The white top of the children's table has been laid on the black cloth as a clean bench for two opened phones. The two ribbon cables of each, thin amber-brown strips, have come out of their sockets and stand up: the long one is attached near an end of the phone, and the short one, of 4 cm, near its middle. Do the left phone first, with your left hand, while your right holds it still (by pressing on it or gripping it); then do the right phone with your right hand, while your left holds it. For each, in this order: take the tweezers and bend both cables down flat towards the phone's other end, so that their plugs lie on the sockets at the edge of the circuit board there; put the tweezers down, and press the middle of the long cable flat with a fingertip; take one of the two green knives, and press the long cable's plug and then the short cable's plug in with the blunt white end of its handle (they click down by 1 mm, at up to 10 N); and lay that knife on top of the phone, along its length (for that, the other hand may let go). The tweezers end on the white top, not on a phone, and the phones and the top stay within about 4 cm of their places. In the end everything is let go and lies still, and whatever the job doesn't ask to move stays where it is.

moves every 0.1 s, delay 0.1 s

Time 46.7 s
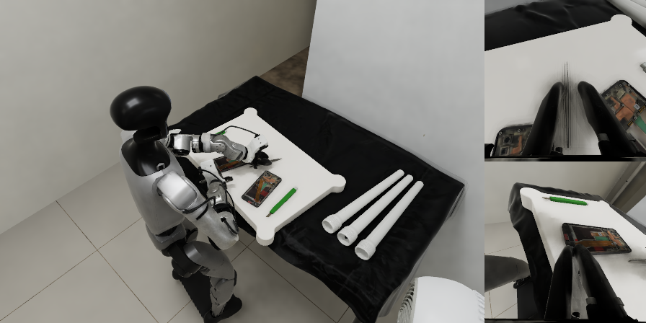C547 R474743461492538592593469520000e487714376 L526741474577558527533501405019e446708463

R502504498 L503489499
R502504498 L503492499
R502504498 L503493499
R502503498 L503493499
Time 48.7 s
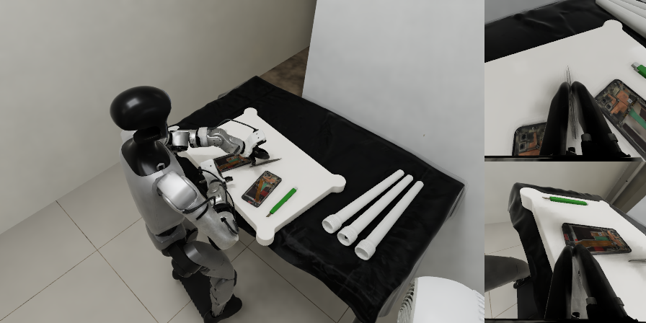C547 R474743461492538592593469520000e487714376 L524737475579558519522502402000e443707468

R502503498 L483503494500516504500
R502503498 L483504494500516504500
R502504498 L483503494500516504500
R502504498 L482504495500516505500
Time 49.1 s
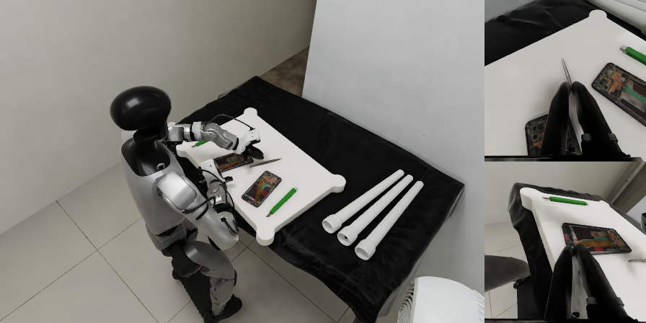C547 R474743461492538592593469520000e487714376 L520737474580560506505503400000e438705473

R502504498 L482503496501515505500
R502504498 L482503497501515504500
R502504498 L483501498501514503500
R502504498 L484500500501514502500
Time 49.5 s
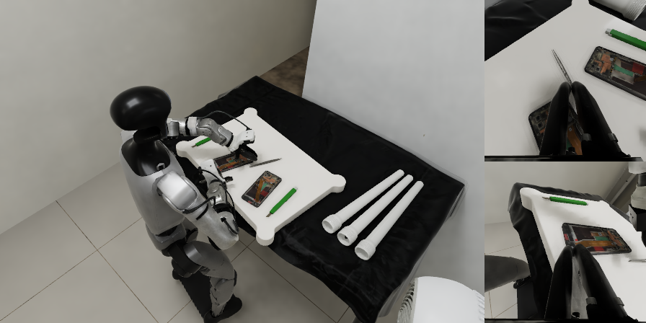C547 R474743461492538592593469520000e487714376 L513738472576564490484502401000e434702478

R502503498 L484499499501514503500
R502503498 L484499500502514503500
R502504498 L484500500502514503500
R502504498 L484501501501514502500
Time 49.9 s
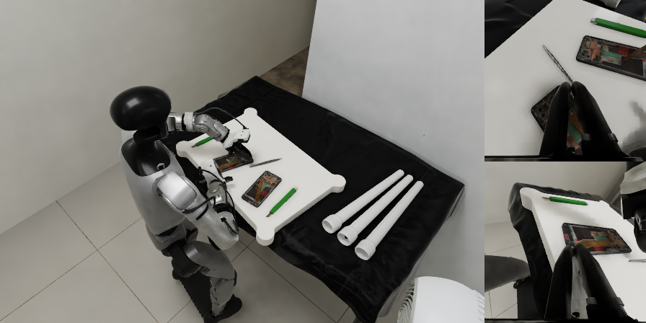C547 R474743461492538592593469520000e487714376 L507737471571567477467502406000e430698481

R502504498 L484500501501514502500
R502503498 L484500503502513502500
R502503498 L483501503502513503500
R502504498 L483502503502513503500
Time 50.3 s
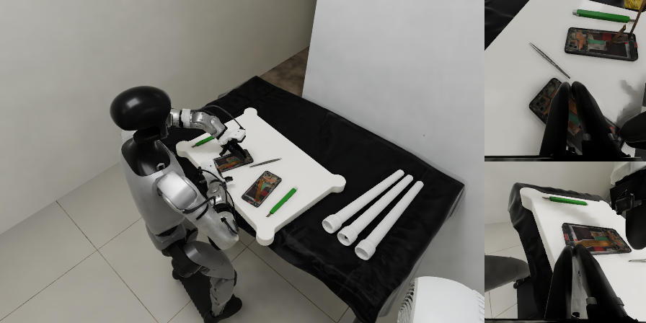C547 R474743461492538592593469520000e487714376 L503737470565569467453502412000e428696483

R502504498 L483502504502513503500
R502504498 L483502505502512503500
R502504498 L484502505501512503500
R502504498 L485502504501511503500
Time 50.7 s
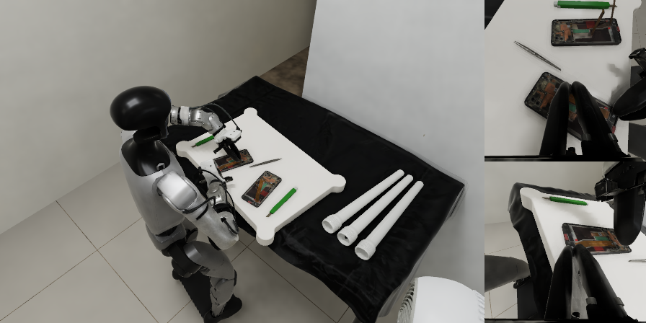C547 R474743461492538592593469520000e487714376 L497738469556571457438501421000e426694484

R502504498 L489502505501508502500
R502503498 L489502505502507501500
R501503498 L490502506502507501500
R502503498 L489502506502507502500
